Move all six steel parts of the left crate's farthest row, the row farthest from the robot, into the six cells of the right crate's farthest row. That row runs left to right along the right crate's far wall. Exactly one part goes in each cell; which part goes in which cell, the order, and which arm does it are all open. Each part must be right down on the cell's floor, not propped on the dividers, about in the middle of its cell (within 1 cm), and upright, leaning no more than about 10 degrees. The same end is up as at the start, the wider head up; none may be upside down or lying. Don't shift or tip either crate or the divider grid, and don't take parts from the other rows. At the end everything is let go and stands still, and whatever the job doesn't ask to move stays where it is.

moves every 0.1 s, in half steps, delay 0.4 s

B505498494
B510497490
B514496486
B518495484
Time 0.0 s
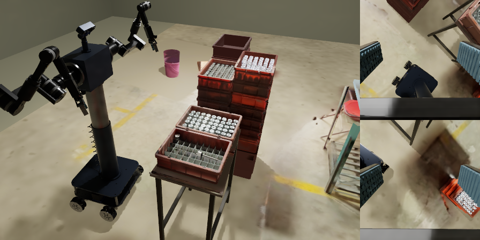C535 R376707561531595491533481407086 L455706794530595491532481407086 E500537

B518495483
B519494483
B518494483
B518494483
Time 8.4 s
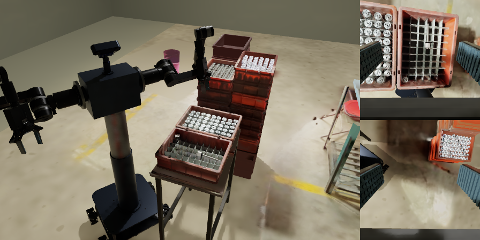C535 R336707483519595474467481408086 L544706614518595474467481408086 E500537

B509498492
hold
hold
hold
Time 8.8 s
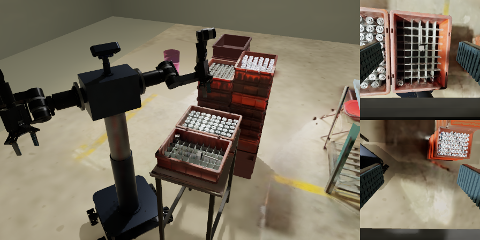C535 R332707480518595473464481409086 L545706603517595473463481409086 E500537

hold
hold
hold
E725523
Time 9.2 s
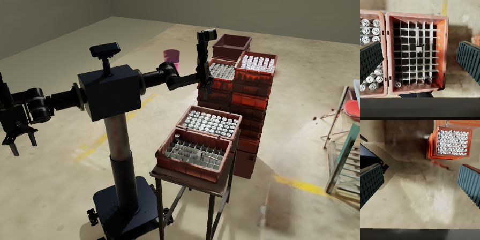C535 R331707480517595473463481409086 L545706600517595473462481409086 E502538

E725523
E679508
E609501
E539501
E506501
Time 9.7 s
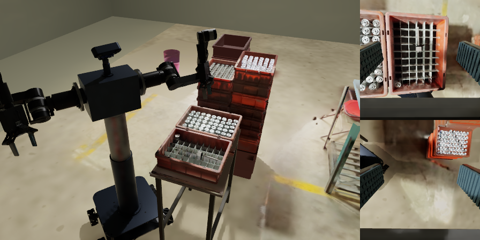C535 R331707480517595473463481409086 L545706600517595473462481409086 E513540

hold
hold
L505508505502494499463
L513516509501488498463
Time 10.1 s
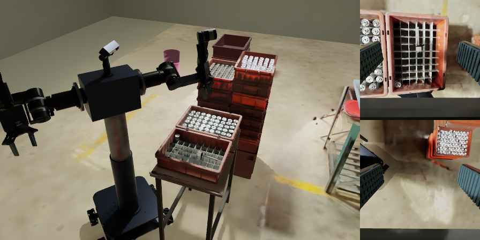C535 R331707480517595473463481409086 L545706600517595473462481409086 E545542

L528534519503476497472
L540550530505464496492
L553568539509454493508
L561578545510448493500
L566582548510442493500
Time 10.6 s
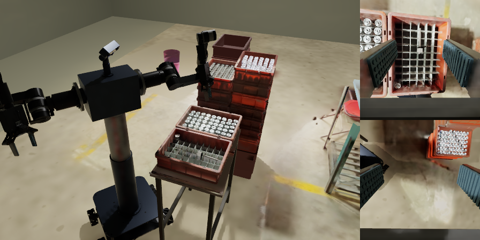C535 R331707480517595473463481409086 L548710602520595476471482406041 E545542

L566584550510438493500
L562586549512436492500
L562586549514434490500
L559588546512436490500
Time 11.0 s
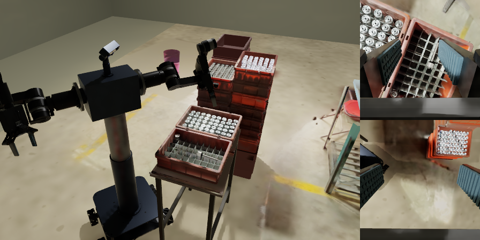C535 R331707480517595473463481409086 L559724610530595491504489401047 E545542

L556592544512436492500
L551592542512440492500
L548594538511448495500
L540590532509456495500
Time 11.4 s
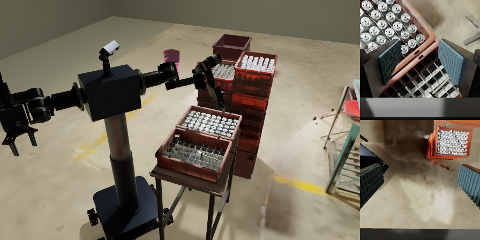C535 R331707480517595473463481409086 L572742621535592515552495414047 E545542

L530586527507462496500
L519572517505474496500
L511558509504484499500
L505538505502492499500
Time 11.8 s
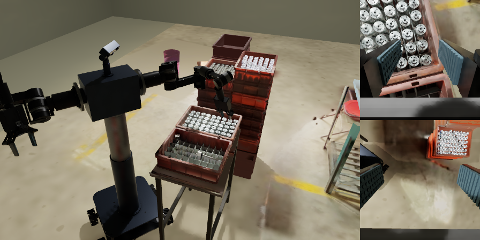C535 R331707480517595473463481409086 L584764630527588539585497448047 E545542

L502524501
L500512500
hold
hold
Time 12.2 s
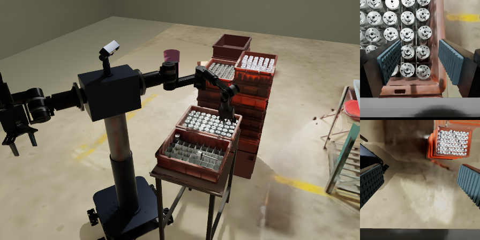C535 R331707480517595473463481409086 L588776633522587545592497461047 E545542

hold
L503512497500500500482
L508524492500500500482
L509548489500500500488
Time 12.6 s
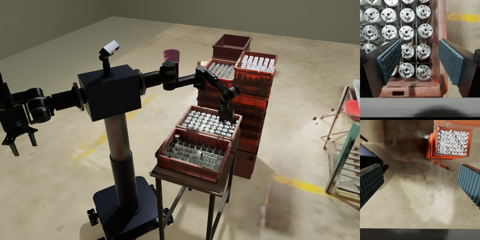C535 R331707480517595473463481409086 L588778633522587545592497461047 E545542

L511568489
L507564494
L501554498
L498536501
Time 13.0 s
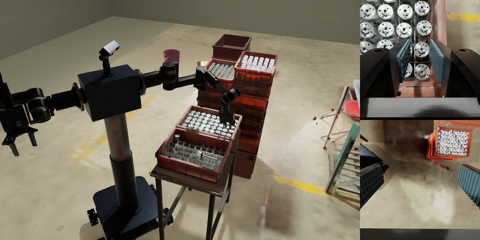C535 R331707480517595473463481409086 L589784631522587545592496461025 E545542

L498520501
L500510500
hold
hold
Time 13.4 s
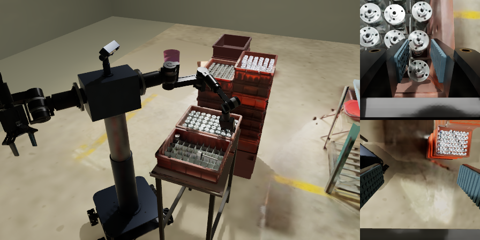C535 R331707480517595473463481409086 L590795630522587545592496461028 E545542

hold
L502502499
L504506499
L502512499
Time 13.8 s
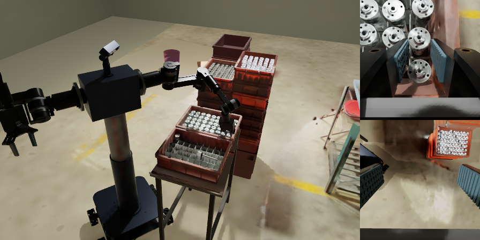C535 R331707480517595473463481409086 L590797630522587545592497461028 E545542

L500516500
L500514500
L500512500
L496510493
L494508487
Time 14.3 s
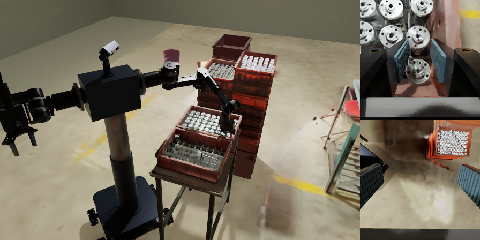C535 R331707480517595473463481409086 L590799630522587545592496461028 E545542

L492506486495500504510
L489506484489500505510
L492508486477500508508
L494508487468502513500
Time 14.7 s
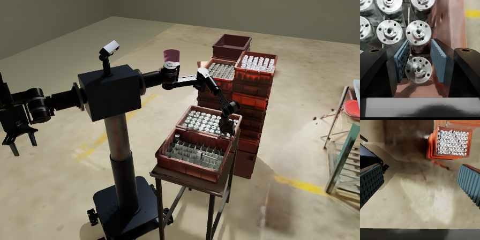C535 R331707480517595473463481409086 L590801629522587545592496461028 E545542

L495508491463500517500
L497508490459500518500
L499508496463498515500
L498506501470498513500
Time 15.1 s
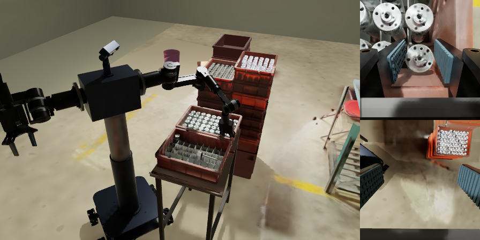C535 R330707480517595473463481409086 L588803626517594531592497461036 E545542

L501504498479500508500
L502502499488498503500
L501500502496500501464
L501500502498500501464
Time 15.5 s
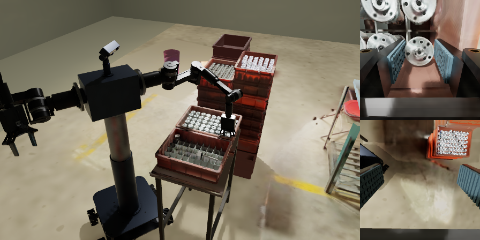C535 R331707480517595473463481409086 L587804624506600504592496461036 E545542

L500500500500500500468
L501500502500500500468
L500500500500500500468
hold
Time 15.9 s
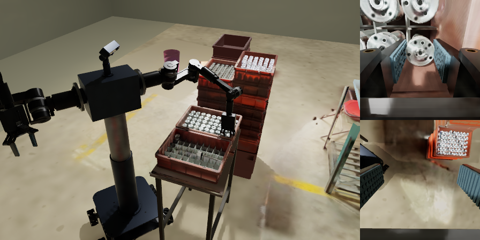C535 R331707480517595473463481409086 L587804624504600498592496462033 E545542

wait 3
L500486500
L500472500
L502436499
L502406499
L500390500
L502380499
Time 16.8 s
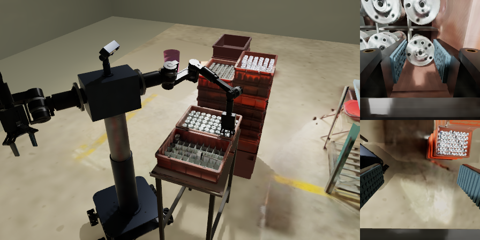C535 R331707480517595473463481409086 L587803624503600499592496462033 E545542

L496394487
L493412475
L477444438497500497490
L461468405
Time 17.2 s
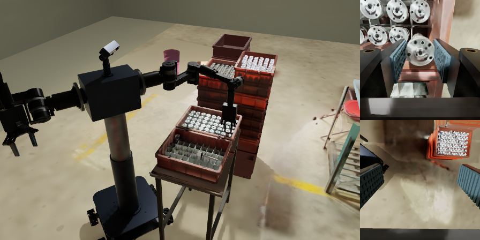C535 R331707480517595473463481409086 L587780624503600499592497462033 E545542

L452484387
L449496377499502496490
L449500377
L447500378499504496490
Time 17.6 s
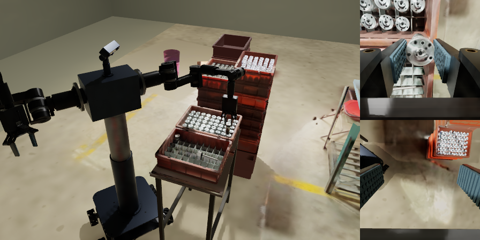C535 R331707479517595473463481409086 L582767613505600498593495463033 E545542

L447500378
L445500376
L446504374499502498490
L447508376
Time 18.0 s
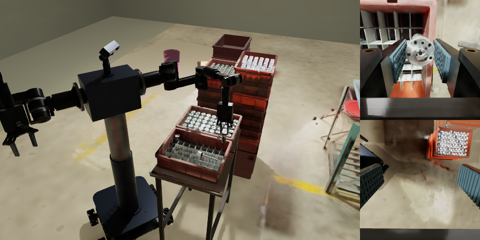C535 R331707480517595473463481409086 L573766590507600497592492462033 E545542

L456530400499502496490
L463552419
L479566456
L491572484
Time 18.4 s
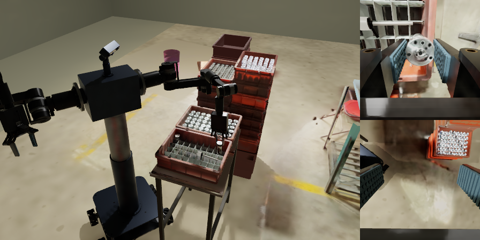C535 R331707480517595473463481409086 L560767560508600497592491462033 E545542

L499554496
L500532500
L500514500
L500504500
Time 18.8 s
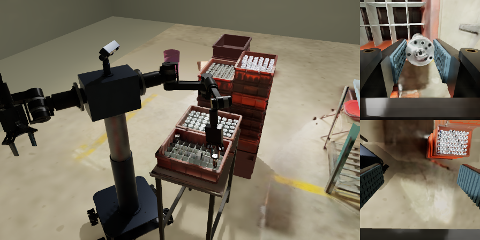C535 R330707480517595473462481409086 L555779548510599495591489460033 E545542

hold
hold
L501510496
L500518492
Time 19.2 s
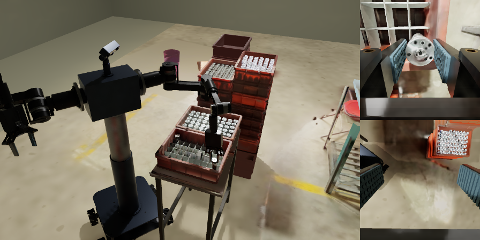C535 R330707480517595473463481409086 L555784549509600496591490460033 E545542

L498534494
L499548496
L499556498
L500556500
L500548500
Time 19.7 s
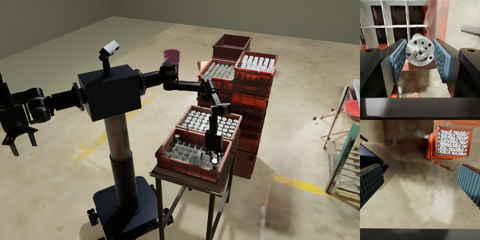C535 R330707480517595473463481409086 L555786547510599496591490461033 E545542

L498542501
L500530500
L500520500
L500512500
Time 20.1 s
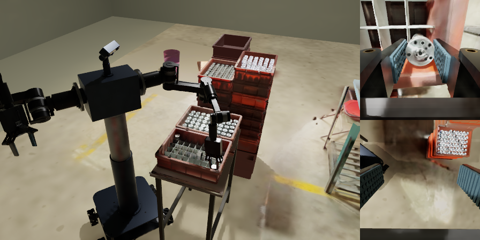C535 R330707480517595473463481409086 L555798548509600496591490461033 E545542

L498508501
L498504501500500500514
L498500501500500500506
L500500500500500500506
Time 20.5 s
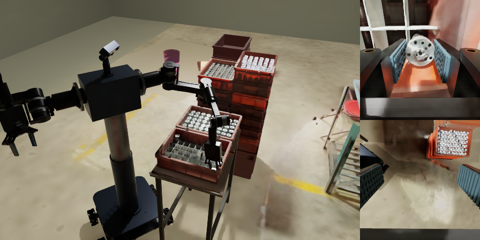C535 R330707480517595473463481409086 L555804548509600496591490461033 E545542

hold
hold
hold
L498486501
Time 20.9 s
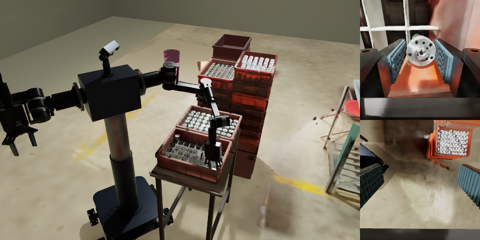C535 R330707480517595473463481409086 L555805548509600496591490461037 E545542

L498472501
L500446508500500500486
L504426520500500500486
L522438556500500500490
L538458589
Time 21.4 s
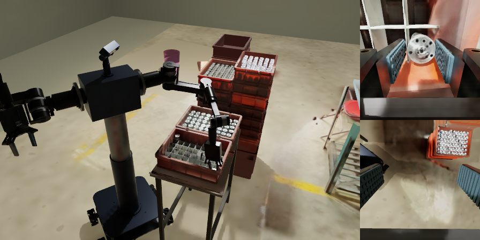C535 R330707480517595473463481409086 L555802547510599496591490461037 E545542

L552478610501498502500
L555494622
L555500622501498504500
L558500625
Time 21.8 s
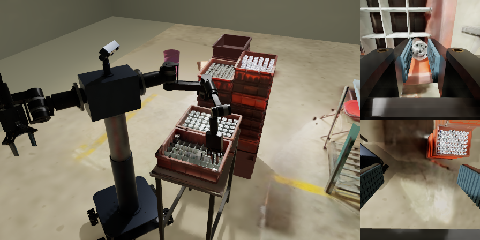C535 R330707480517595473462481409086 L559788557510599495591489461021 E545542

L555500622501498504500
L553500622
L553500622502496501500
L553500622503496503500
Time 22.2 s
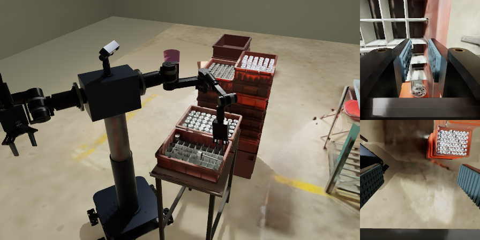C535 R330707480517595473463481409086 L571788584508600497591492460021 E545542

L550506613
L544512606
L532532576
L519550545501498502500
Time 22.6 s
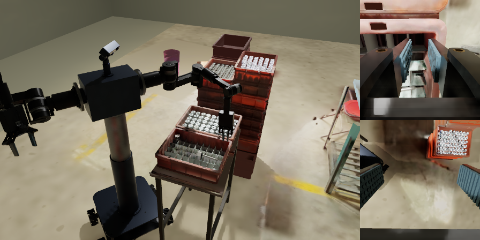C535 R331707480517595473463481409086 L582787609506600498591494460021 E545542

L508542523
L502528506
L499514502
hold
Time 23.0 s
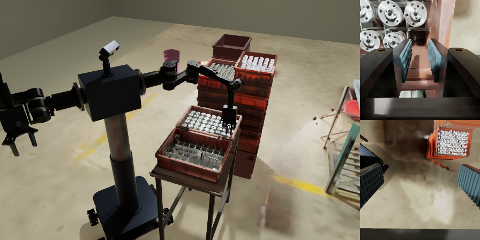C535 R331707479517595473463481409086 L589794627504600498592495461021 E545542

hold
hold
L501510496
L502518491
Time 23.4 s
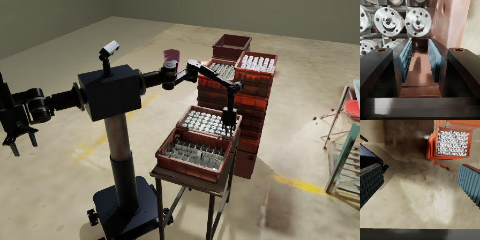C535 R331707479517595473463481409086 L589797628504600498592496462021 E545542

L501520496
L501520502
L500512508500500500516
L498504515500500500516
L504502522500500500512
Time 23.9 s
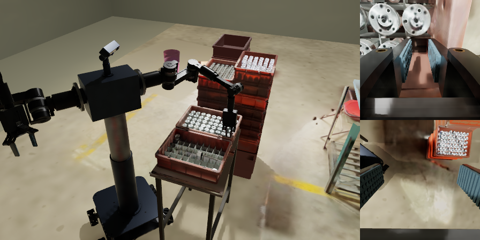C535 R331707479517595473463481409086 L589800627504600498592496461021 E545542

L512502530
L512504528
L508506523
L504508513
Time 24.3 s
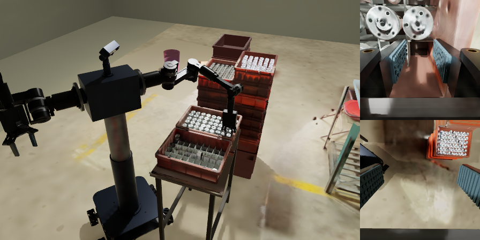C535 R331707480517595473463481409086 L589802629504600498592496462035 E545542

L502508508
L501504502500500500465
L500502500500500500465
L500500500500500500468
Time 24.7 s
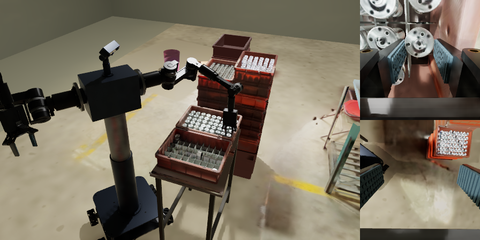C535 R331707480517595473463481409086 L591803634504600498592496461036 E545542

L500500500500500500468
L501500502500500500468
hold
hold
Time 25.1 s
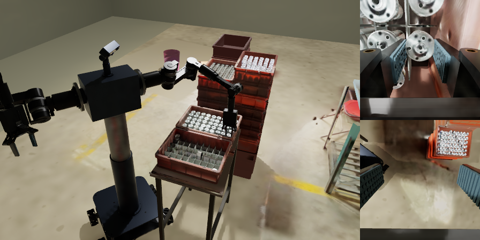C535 R331707480517595473463481409086 L591804634504600498592496461033 E545542

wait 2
L500486500
L500472500
L502436499
L502408499
L500390492
L496382485
L485406454
L471434427499500498490
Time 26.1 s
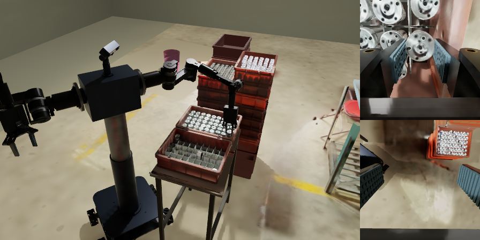C535 R331707480517595473463481409086 L592792635503600498592496462033 E545542

L459462397499502496490
L453488382499502496490
L449498375499502496490
L447500376499502496490
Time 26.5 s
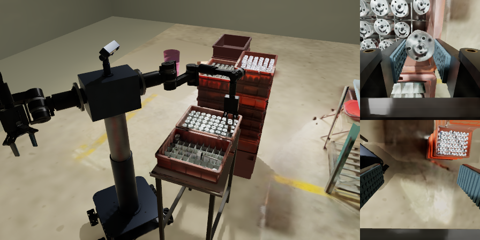C535 R331707479517595473463481409086 L588772627504600498593496463033 E545542

L448500378
L449500375499502496490
L446500374498504494490
L448500378
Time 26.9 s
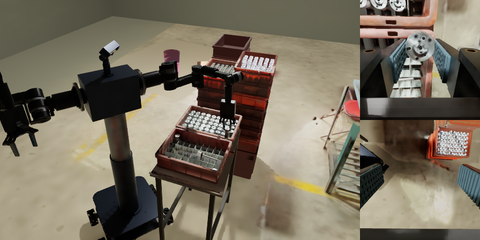C535 R331707479517595473463481409086 L580770605507600498593492463033 E545542

L451512383
L453526391499502498490
L467546426
L481560460
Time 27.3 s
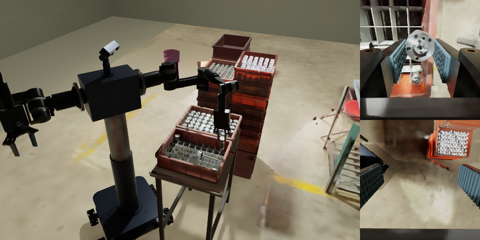C535 R331707479517595473463481409086 L567770575509600497592490462033 E545542

L491548484
L496530495
L500514500
hold
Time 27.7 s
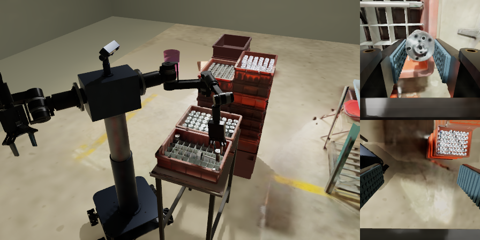C535 R330707480517595473462481409086 L560779557510599496591489461033 E545542

hold
hold
L502508499
L501518498
